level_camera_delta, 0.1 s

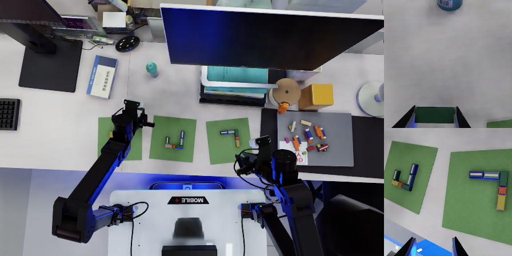R 196 765 -27, -50 77 39, 87 45 22, 31. L -199 903 161, 16 68 72, 98 -1 -21, 30. Camera 958, 3 100 9, 100 -3 0

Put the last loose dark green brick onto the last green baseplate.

R432476507497475527501 L544464459511534497470
